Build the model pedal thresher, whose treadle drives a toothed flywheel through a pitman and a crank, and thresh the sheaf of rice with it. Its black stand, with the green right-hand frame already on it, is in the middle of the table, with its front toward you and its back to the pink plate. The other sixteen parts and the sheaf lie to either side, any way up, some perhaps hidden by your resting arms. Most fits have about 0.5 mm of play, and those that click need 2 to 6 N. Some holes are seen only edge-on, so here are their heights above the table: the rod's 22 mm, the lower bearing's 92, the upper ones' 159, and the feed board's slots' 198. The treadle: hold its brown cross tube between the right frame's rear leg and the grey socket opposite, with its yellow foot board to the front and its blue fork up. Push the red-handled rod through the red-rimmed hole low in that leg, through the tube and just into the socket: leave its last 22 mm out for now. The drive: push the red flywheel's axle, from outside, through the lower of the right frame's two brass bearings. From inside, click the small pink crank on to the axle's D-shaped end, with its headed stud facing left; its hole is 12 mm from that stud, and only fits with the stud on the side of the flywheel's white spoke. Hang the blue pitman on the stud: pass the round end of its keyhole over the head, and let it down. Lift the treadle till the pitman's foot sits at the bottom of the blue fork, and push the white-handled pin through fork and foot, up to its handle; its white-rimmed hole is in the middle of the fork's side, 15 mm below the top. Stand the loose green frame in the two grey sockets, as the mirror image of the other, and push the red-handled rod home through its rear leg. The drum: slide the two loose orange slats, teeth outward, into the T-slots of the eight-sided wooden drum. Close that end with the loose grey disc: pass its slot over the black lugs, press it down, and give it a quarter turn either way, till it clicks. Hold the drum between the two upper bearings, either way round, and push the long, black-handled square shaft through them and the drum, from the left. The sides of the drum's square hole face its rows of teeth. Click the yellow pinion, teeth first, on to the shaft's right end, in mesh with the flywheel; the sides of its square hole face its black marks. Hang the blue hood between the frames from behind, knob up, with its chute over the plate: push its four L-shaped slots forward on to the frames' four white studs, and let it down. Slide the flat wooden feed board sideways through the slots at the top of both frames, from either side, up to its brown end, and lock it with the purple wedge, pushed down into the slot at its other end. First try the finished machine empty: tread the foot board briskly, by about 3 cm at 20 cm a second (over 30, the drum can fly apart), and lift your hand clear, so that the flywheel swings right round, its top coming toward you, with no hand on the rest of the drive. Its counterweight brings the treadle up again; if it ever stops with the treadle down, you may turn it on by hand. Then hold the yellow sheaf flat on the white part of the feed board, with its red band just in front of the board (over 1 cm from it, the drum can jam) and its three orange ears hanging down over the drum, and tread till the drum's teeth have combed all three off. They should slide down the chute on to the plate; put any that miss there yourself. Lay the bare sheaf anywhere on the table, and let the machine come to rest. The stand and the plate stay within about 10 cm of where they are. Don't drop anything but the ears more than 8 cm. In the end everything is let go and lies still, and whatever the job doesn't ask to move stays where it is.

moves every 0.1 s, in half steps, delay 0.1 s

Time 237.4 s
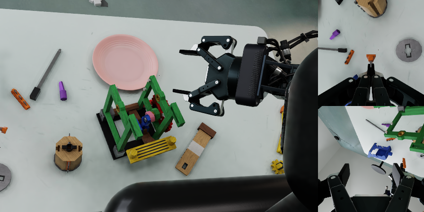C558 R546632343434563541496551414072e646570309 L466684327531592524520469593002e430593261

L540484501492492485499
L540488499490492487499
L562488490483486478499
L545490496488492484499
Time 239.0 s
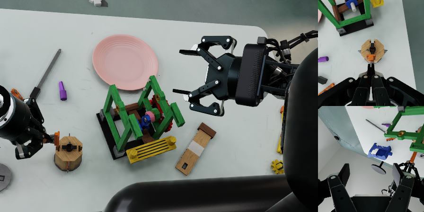C558 R546632343434563541496551414072e646570309 L491684322550587506492498600002e437587278

L503516494e511492520
L503510496e510488517
hold
hold
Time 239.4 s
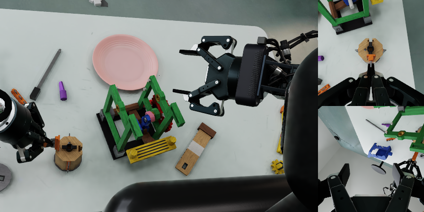C558 R546632343434563541496551414072e646570309 L491686321550587505491499600002e438586280

hold
hold
L500506502
L502512502
L500514498
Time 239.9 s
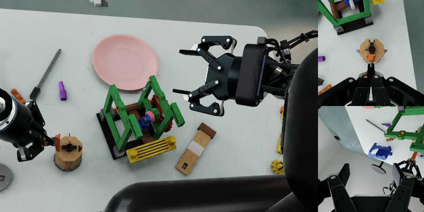C558 R546632343434563541496551414072e646570309 L491687322550587506491499600002e438586280

L501512496
L498512498e510492515
L498512498e514490518
L496510497
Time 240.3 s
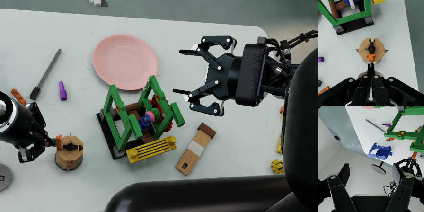C558 R546632343434563541496551414072e646570309 L491689322550587505491499600002e439587282

hold
hold
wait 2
L500506500
L500514500
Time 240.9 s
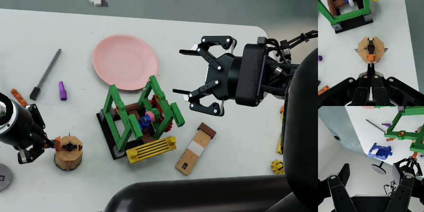C558 R546632343434563541496551414072e646570309 L491690322550587505491499600002e440587283

L500524498
L499528496
L499536496
L499538496e515514524
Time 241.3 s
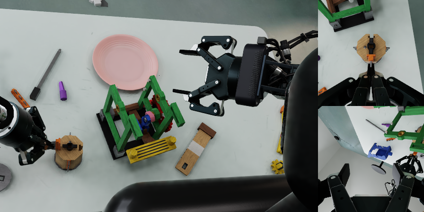C558 R546632343434563541496551414072e646570309 L491695322550587506491498600002e441589286

L501528496e515508522
L499522496
L500520498
L499520496
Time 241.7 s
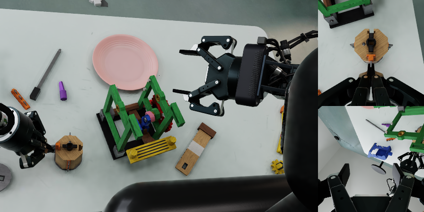C558 R546632343434563541496551414072e646570309 L491700322550587506491499600002e443591288

L499518496
L499514496
L499516496
L501516496e510506513
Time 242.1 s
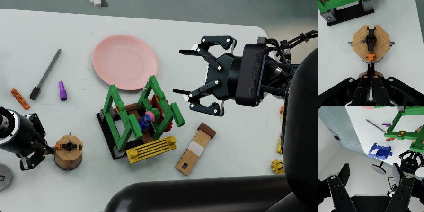C558 R546632343434563541496551414072e646570309 L491702322550587506491499600002e444593290

L501514496e512504514
L500508498
hold
hold
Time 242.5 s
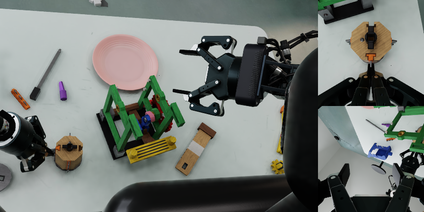C558 R546632343434563541496551414072e646570309 L491704322550587505491499600002e445594291

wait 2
L498500498500500500518
L498500498500500500518
L498500498500500500513
hold
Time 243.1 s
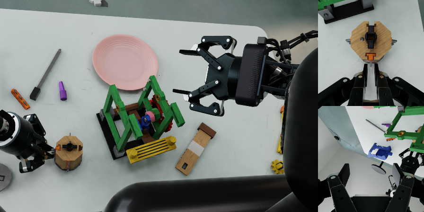C558 R546632343434563541496551414072e646570309 L491704322550587505491499600018e445594291

hold
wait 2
L490482499
L480464499
L473454502
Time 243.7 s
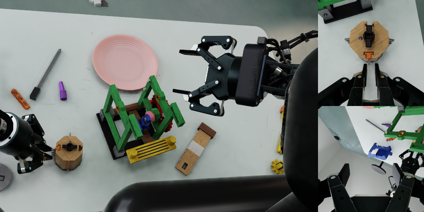C558 R546632343434563541496551414072e646570309 L489701321550587505491499600018e444592289

L474452500
L484472502
L494490503
hold
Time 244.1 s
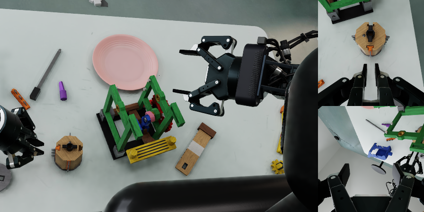C558 R546632343434563541496551414072e646570309 L486695321550587505491499600018e442587286

hold
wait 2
L501498496496494499540
L501498490494486499540
L504494484494478499540
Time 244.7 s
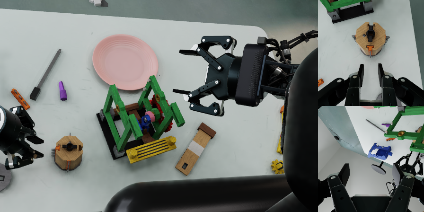C558 R546632343434563541496551414072e646570309 L486695320550587506487501599049e441586285

L505490480492472499535
L508482485492468499523
L512478489494466501511
L519472496496466503500
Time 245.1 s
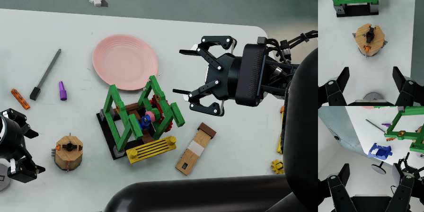C558 R546632343434563541496551414072e646570309 L487692317547587512464506593083e439584281

L524470503497466504500
L527474512499468506500
L524482513499470510500
L526496516496472516500
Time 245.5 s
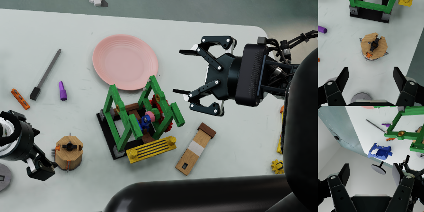C558 R546632343434563541496551414072e646570309 L491688319538590522441505581084e439582279

L528510516493476519500
L529518510494484515500
L528522502494490511500
L523524497493492509500
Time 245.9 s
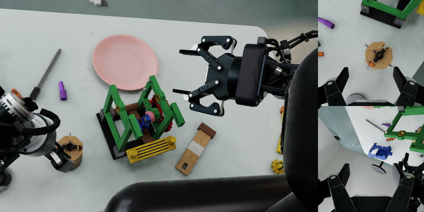C558 R546632343434563541496551414072e646570309 L496691322524594523429501571084e443583286

L516516500495494505500
L510512501497496504500
L510512499497496504500
L512512498497496504500
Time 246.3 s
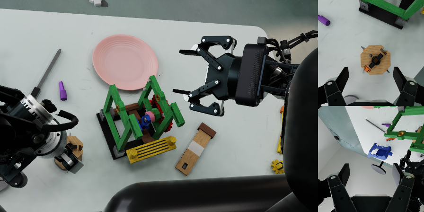C558 R546632343434563541496551414072e646570309 L498694322520596521427501568084e446586291

L512512498497498504500
L510512497497498504500
L508510499e518500517
L504506499e513496512
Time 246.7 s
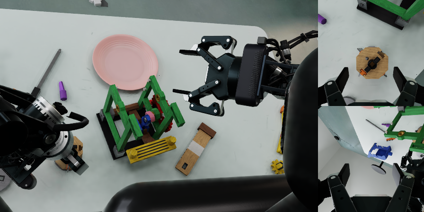C558 R546632343434563541496551414072e646570309 L500696321518596520425500567084e449587294

hold
hold
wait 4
L503516504
L505528507498498500500
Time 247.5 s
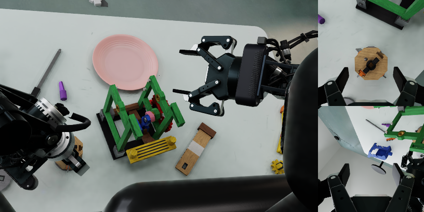C558 R546632343434563541496551414072e646570309 L501697322517596520425500567084e450588296

L504524501
L504520501
L504520503
L504520503
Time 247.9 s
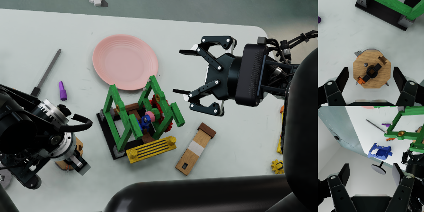C558 R546632343434563541496551414072e646570309 L501701323517597519425500566084e452591298

L504518501
L502514498
L502512498
L502514500
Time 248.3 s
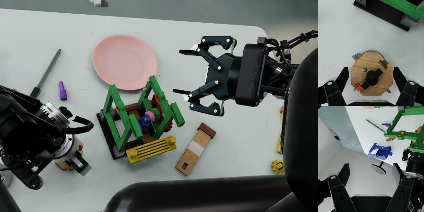C558 R546632343434563541496551414072e646570309 L502704323517597519425500566084e453593299

L502516500
L502510500
L500504498500500500461
L500502498500500500461
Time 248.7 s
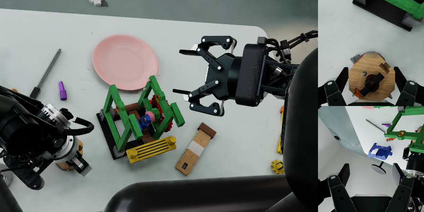C558 R546632343434563541496551414072e646570309 L502706324517597519425500566073e454594299

L500502498500500500473
L498502498500500500485
L498502498500500500484
L498502498500500500484
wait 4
L498498498500504500490
L498494498500508500490
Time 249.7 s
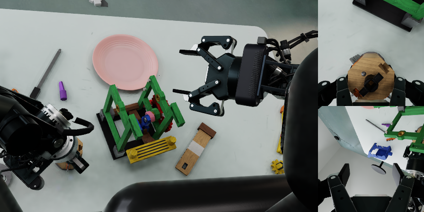C558 R546632343434563541496551414072e646570309 L502706324518596519426500567062e454594299

L498494498500518502490
L500496500500526500490
L500498502500532500490
L498500502500536502490
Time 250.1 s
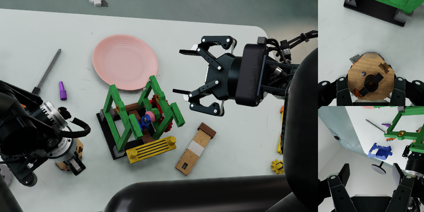C558 R546632343434563541496551414072e646570309 L502705323521597515439501579062e454592300

L498500502500538502490
L498498502502538500490
L499498504502538500490
L500500502500538500490
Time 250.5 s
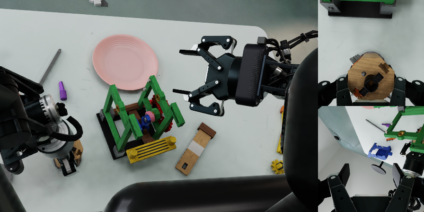C558 R546632343434563541496551414072e646570309 L502705322524597509463501593061e457590301

L499498504500538500490
L497498504502538500490
L499500504502538500490e507500505
L500500502500538500490e509502505
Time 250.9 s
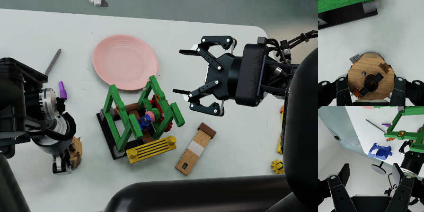C558 R546632343434563541496551414072e646570309 L502705322525597502491500600061e460589303

L502500502500536500490
L500500502500538500490
L500500502502538500490
L500500502502538500490
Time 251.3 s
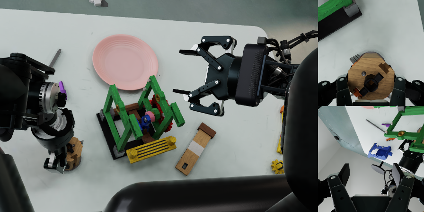C558 R546632343434563541496551414072e646570309 L502705322525597495519500598061e463589305

L500500500500538500490
L499498504500538500490
L499500504502538500490
L501500504502538500490
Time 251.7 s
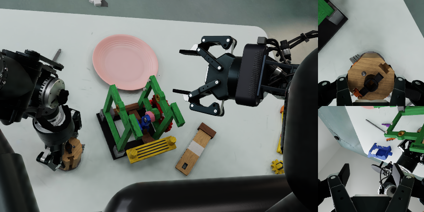C558 R546632343434563541496551414072e646570309 L502705322523597488546500589061e467588307

L502500500500538502490e538494515
L500500502500538502490e542492516
L499500504502538500490
L501500504502538500490
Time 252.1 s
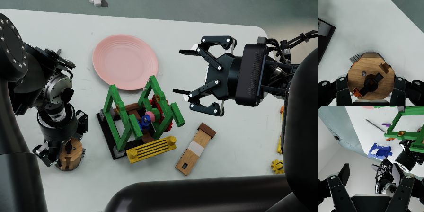C558 R546632343434563541496551414072e646570309 L501705322518597482569500573061e473588309

L502500502500538500490
L502498502500538500490
L500500502500538500490e535496509
L502500502500538500490e535496507
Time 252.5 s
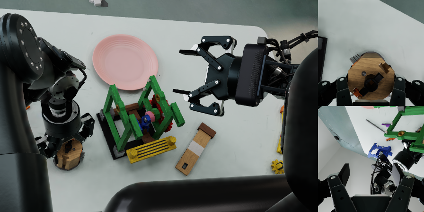C558 R546632343434563541496551414072e646570309 L501705322513596477586500551061e478588310

L499500504502538500490
L504500503502536498490
L502500500500528500490
L504500503500522500490
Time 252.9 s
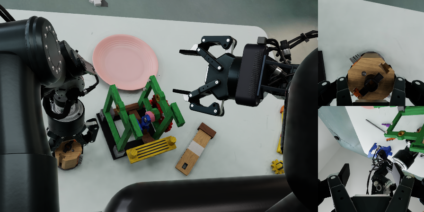C558 R546632343434563541496551414072e646570309 L501705322507597475596501528061e483589311

L504504503500514500490
L504508501500508498490
L502506498
L502504498
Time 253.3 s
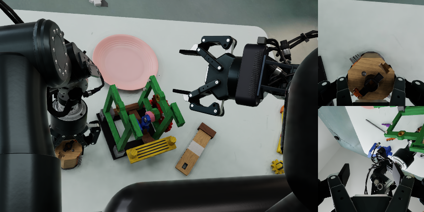C558 R546632343434563541496551414072e646570309 L501706323505597475598500520061e484589312

L502504498
L502504498
L502504498
L502504498
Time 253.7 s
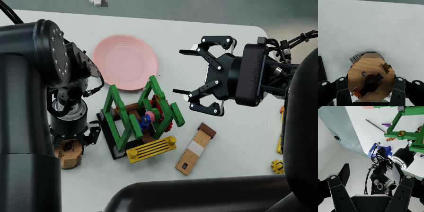C558 R546632343434563541496551414072e646570309 L501706323505597475598500520061e484589312

L502504498
L502504498
L502504498
L502504498
L503504496
L502504498
L502504498
L500502498
L500500500
L500500500500498500518
L500500500500498500518
L500502500500500500514
hold
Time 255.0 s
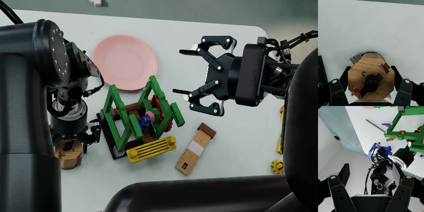C558 R546632343434563541496551414072e646570309 L501706323505597475598500521078e484589312

hold
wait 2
L499482504
L499464510
L496442516
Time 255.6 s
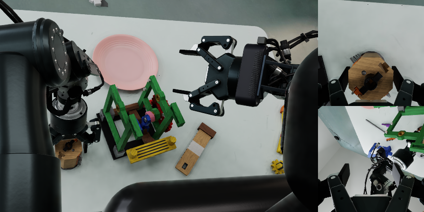C558 R546632343434563541496551414072e646570309 L501703323505597475598500521078e484587311

L496432518
L497440520
L498450516
L499472508
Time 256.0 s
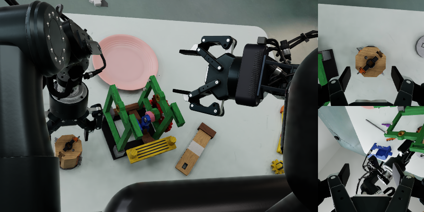C558 R546632343434563541496551414072e646570309 L500691326505597475598500521078e483580310

L499490504
hold
hold
L490492503506494503460
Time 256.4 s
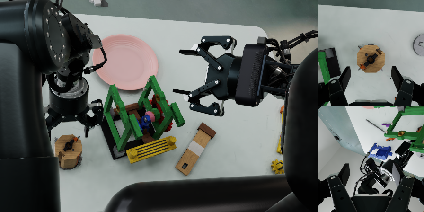C558 R546632343434563541496551414072e646570309 L500690327505597475598500521078e482577309

L479484505511490506460
L472482510519484509460
L472484516525480511471
L471494518526480514483e516464488
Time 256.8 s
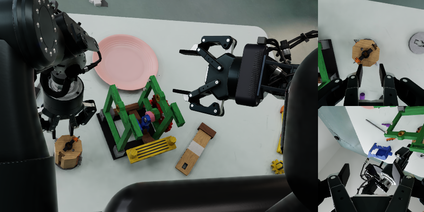C558 R546632343434563541496551414072e646570309 L495688329501599488595503532025e482572307

L473502523526480514493e523476493
L472512527526480516500
L474518531526480516500
L471524534526482516500
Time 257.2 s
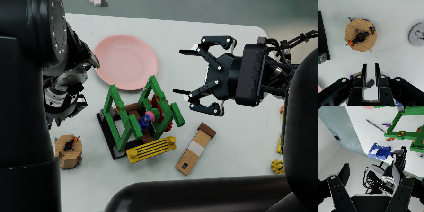C558 R546632343434563541496551414072e646570309 L489689336491599508588504547019e484569306

L469528536526480516500
L465530538526480516500
L465528538524484515500e492542515
L476520525515490510500e485534510
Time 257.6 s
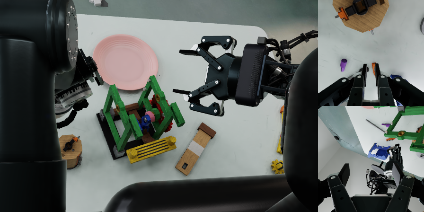C558 R546632343434563541496551414072e646570309 L482694345477594526580504559019e486574309

L481516518511490506500
L477512523513492506500
L479512519511492506500
L482510516507494505500
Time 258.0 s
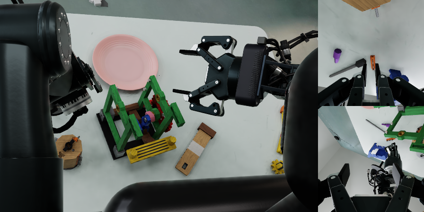C558 R546632343434563541496551414072e646570309 L478697349471590532576502565019e485580310

L490508511506496503500
L490506511506498503500e486514502
L491504509506498503500e484514502
L487504508506496503500
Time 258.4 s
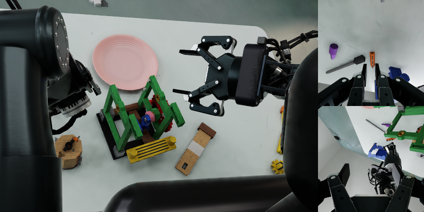C558 R546632343434563541496551414072e646570309 L476698351468588535575501566019e484582311

L489504509504496503500
L488504511504496503500
L491504507
L496504501
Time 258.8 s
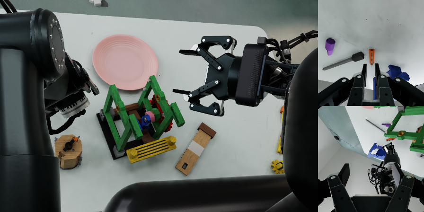C558 R546632343434563541496551414072e646570309 L474698353466587536573500568019e483584311

hold
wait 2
L493514507
L488526511
L493520507
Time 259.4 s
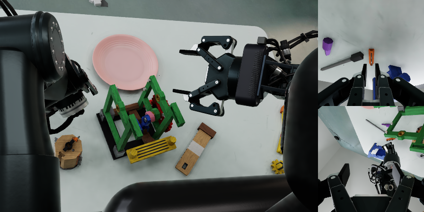C558 R546632343434563541496551414072e646570309 L472701354466587536573500568019e483586311

L495518505
L495518507
L493518505
L495516505e488520498
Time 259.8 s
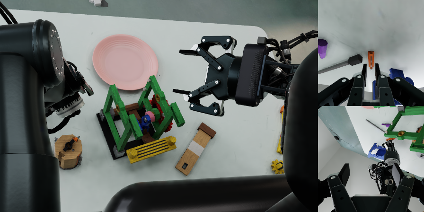C558 R546632343434563541496551414072e646570309 L471704355466587536573500568019e483590311

L497512506e486516498
L496512501
L496512503
L495512505
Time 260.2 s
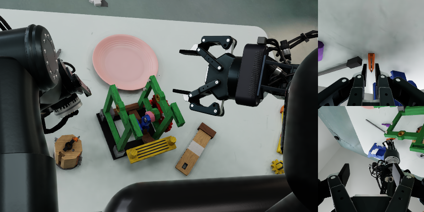C558 R546632343434563541496551414072e646570309 L470706356466587536573500568019e481593311

L497508504
L500504500502500500482
L502502500502500500482
L502502498500502500492
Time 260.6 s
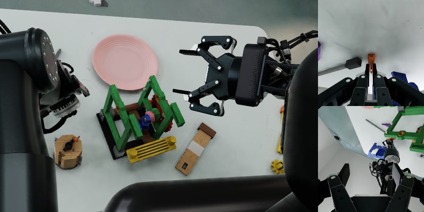C558 R546632343434563541496551414072e646570309 L470707357465586537573500569001e481594311

hold
hold
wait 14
L501478496
L501454496498498498499
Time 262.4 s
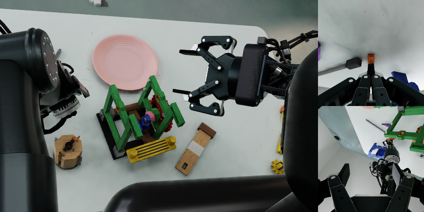C558 R546632343434563541496551414072e646570309 L470707356466587537574500568001e480592311

L487442490499490490499
L481444477500484482499
L479450463501478476499
L488452458502476472499
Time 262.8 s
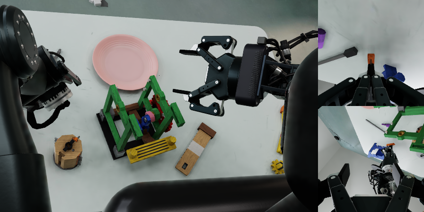C558 R546632343434563541496551414072e646570309 L467696351473590533566493575001e472582307

L498458455502476468499
L506462456502476468499
L516468458502476468499
L521470461503478466499
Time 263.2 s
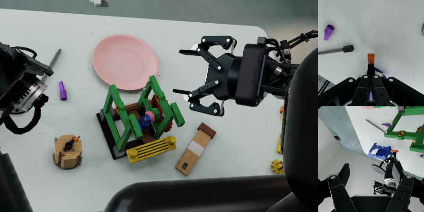C558 R546632343434563541496551414072e646570309 L469689341488595530549479584001e459573298

L527472463503478466499
L529472466503478466499
L533474468505480466499
L532474470505478466499
